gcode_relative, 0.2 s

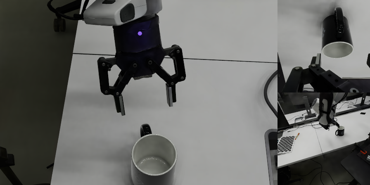R 487 34 149, -3 -58 -81, 100 -7 0, 81. Camera 368 -336 806, 15 52 -84, 96 -27 0

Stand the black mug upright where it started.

G91 G1 X0.1 Y0.5 Z0.8 A0.0 B0.0 C0.0 S80.5
